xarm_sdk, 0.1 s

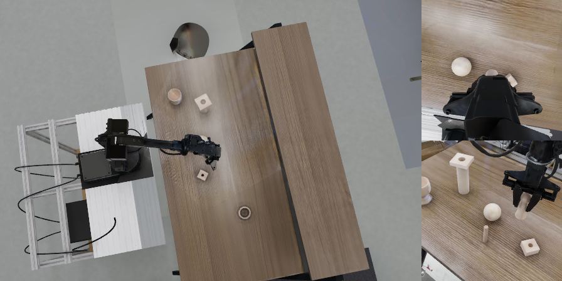R 270 -62 91, -2 1 -100, 19 -98 -1, 19. Camera 249 -237 1323, 3 18 -98, 98 -22 -1
arm.set_servo_cartesian([269.9, -62.2, 91.2, -179.2, 0.9, 10.9])
arm.set_gripper_position(312)

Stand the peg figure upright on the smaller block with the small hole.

arm.set_servo_cartesian([251.9, -91.6, 90.2, -179.5, 0.0, 8.5])
arm.set_gripper_position(0)
